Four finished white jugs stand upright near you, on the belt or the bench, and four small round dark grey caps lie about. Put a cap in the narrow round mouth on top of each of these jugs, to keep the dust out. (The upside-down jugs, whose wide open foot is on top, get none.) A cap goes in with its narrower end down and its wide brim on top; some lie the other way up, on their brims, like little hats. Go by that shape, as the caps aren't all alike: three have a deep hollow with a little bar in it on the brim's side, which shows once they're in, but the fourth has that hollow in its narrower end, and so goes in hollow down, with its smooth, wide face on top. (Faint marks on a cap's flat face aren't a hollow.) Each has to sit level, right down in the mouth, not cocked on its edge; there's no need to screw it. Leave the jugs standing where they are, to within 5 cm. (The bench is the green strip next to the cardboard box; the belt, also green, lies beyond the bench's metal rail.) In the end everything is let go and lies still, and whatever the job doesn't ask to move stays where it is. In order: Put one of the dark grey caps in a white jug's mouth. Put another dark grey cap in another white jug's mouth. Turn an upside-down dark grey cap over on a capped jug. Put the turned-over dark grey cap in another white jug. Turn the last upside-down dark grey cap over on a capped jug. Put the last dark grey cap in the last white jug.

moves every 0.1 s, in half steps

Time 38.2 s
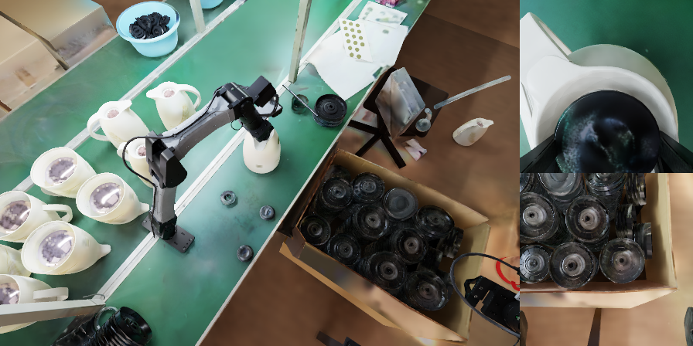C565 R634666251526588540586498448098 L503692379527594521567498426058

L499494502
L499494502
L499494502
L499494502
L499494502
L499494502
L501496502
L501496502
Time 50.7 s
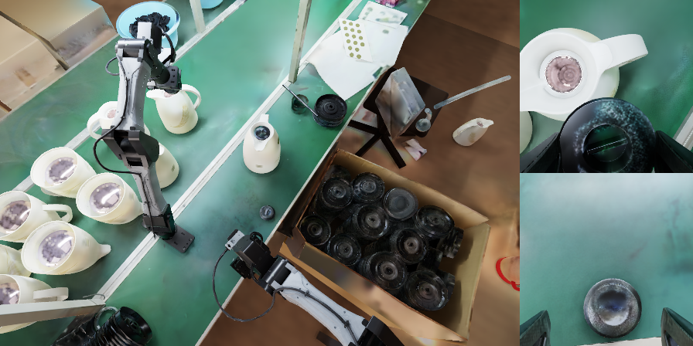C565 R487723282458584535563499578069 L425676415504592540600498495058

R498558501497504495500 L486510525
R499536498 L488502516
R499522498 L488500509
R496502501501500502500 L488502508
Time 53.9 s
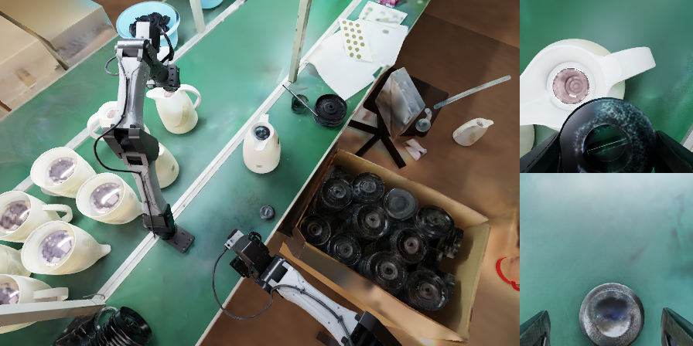C565 R486727283459584536564499577069 L423677419503591542600498497058

R512546497 L458500505506492500490
R517562495495502495500 L447506504506490500490
R524578489494502491500 L456518512504492499490
R531596483491502488500 L471532516499496498490
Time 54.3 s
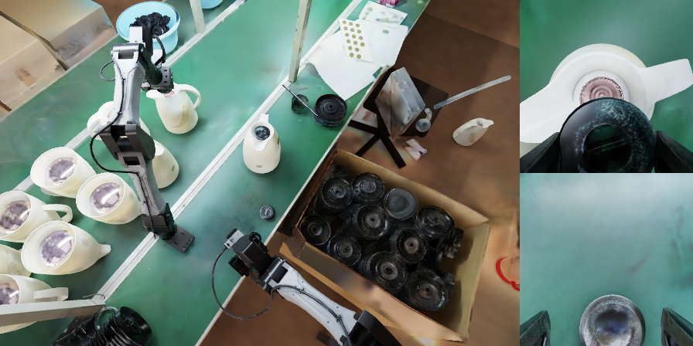C565 R485728285456581538564499577069 L414683423500590543600498505058

R531594483491502488500 L492532523
R531586485489502489500 L501542527
R529572486491502488500 L502548524
R528562488491502490500 L503546518495504497490
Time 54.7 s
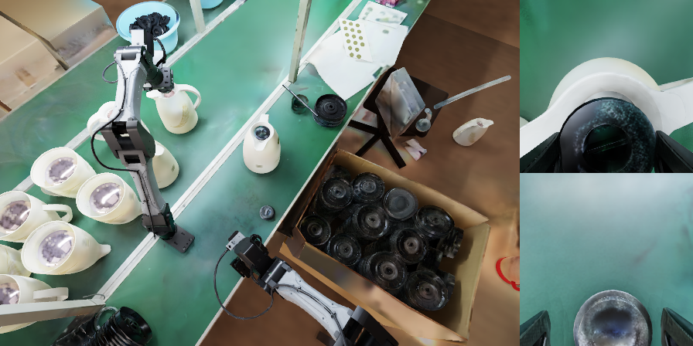C565 R485733284456582538564499577069 L413688427500590544600498505058

R526556489491502490500 L505530511
R525554487491502490500 L505518505
R522542490494500491500 L505510503
R516530491494500493500 L504508501
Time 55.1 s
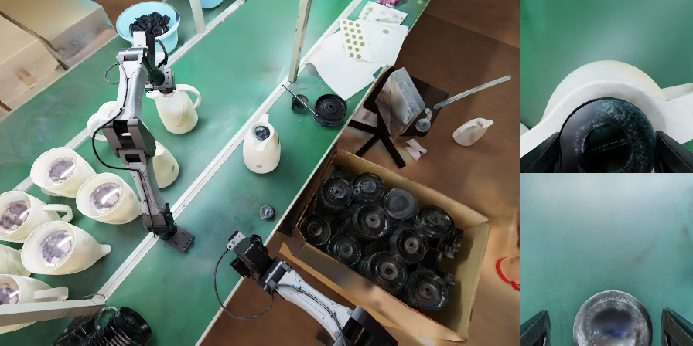C565 R485733284456582538564499577069 L413690428500590543600498505058

R516530491494500493500 L504510499498502499490
R516530491496500493500 L501512498496500499490
R516530491496500493500 L501512496
R516530491494500493500 L501510498
R516530491494500493500 L501508498
R516530491494500493500 L501508498
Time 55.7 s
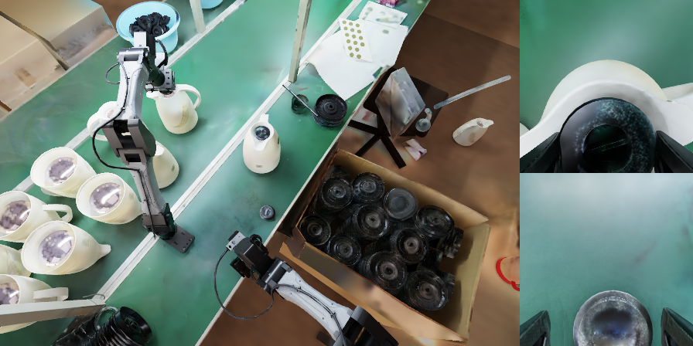C565 R485733284456582538564499577069 L413691428500590543600498505058

R516530491496500493500 L501508498
R516530491496500493500 L501506496
R516530491494500493500 L501506496
R516530491494500493500 L501506496
R516530491494500493500 L501506496
R516530491496500493500 L501506496
R516530491496500493500 L501504496
R516530491494500493500 L501504498
R516530491494500493500 L501502498
R516530491494500493500
R516530491496500493500
R516530491496500493500
R516530491494500493500
R516530491494500493500
R516530491494500493500
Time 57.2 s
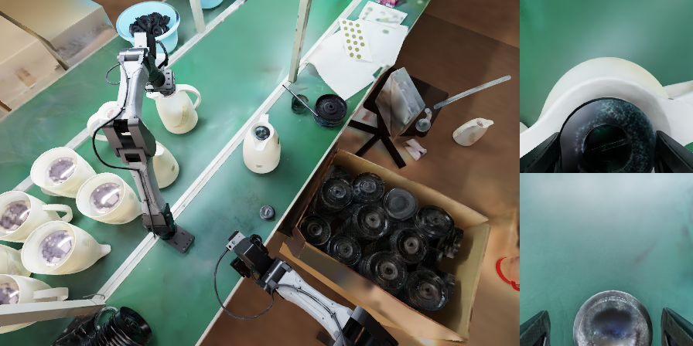C565 R485733284456582538564499577069 L413692428500591542600498505058

R516530491496500493500
R516530491496500493500
R520534490494500493500
R522538488494500491500
R527548486491500490500
R533558485491500488500
R533558483491500488500
R532558481489498489500
R527552484491498490500
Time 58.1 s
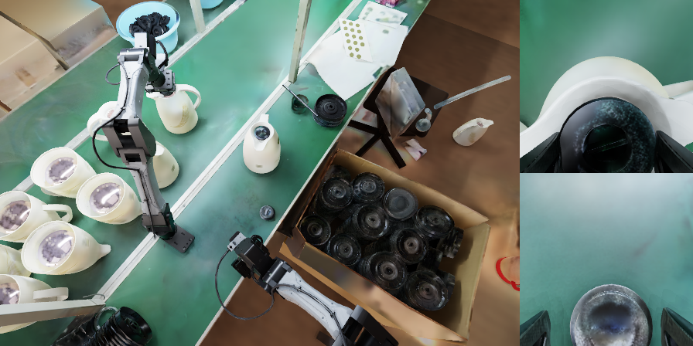C565 R486734284457583537564499577069 L413692428500591542600498505058

R525550485491498490500
R518536489494500493500
R510520497497500497500
R510520497
R509520495
R509520495
R510520497
R510520497
R509520495
R509520495
R510520497
R509520495
R509520495
R509520495
R509520495
R509520495
R515526494497500495500
R518530491496500493500
R520534490494500493500
R522538490494500491500
R522540488494498491500
R524542487492498492500
R524542487492498492500
R524542487492498492500
R514532490494498493500
R507520494497500497500
R507520494
R509520494
R509520494
R509520494
R509520494
R509520494
R509520494
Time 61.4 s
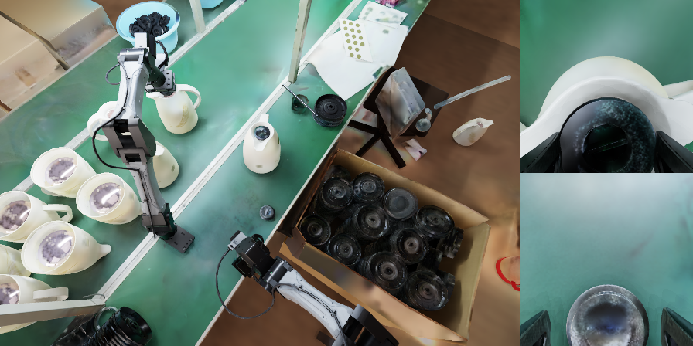C565 R487734284457582537565499576069 L413692428500591542600498505058

R509520494
R509518494
R505516497
R505514497
R505514497
R505514497
R505514497
R505514497
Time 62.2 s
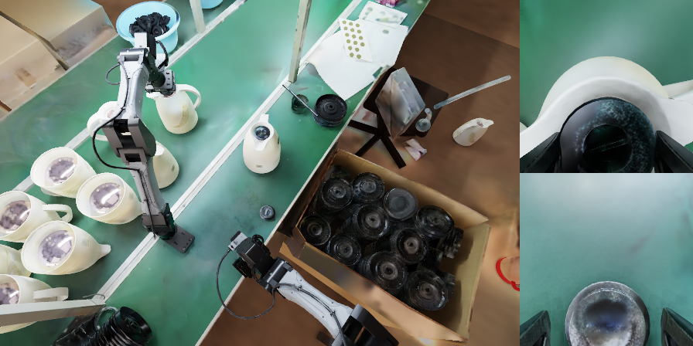C565 R487735284458583537565499576069 L413692428500591542600498505058

R505514497
R503508497
R502504499
hold
